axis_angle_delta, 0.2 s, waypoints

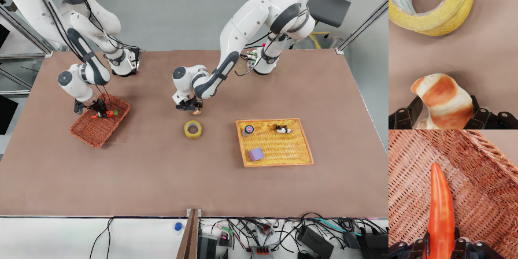R 396 -566 47, 3 -1 -100, -97 -23 -3, 31. L 349 8 26, 4 19 -98, -19 -96 -19, 67. Camera 827 27 938, -34 -2 -94, 0 100 -2

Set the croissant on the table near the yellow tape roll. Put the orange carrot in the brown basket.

right position: 0.8 -0.1 -2.0; rotation: 0.54 0.57 -0.62 0.8; gripper: 6.5
left position: 0.0 -0.2 -1.1; rotation: -1.00 -0.03 0.01 0.4; gripper: 8.5
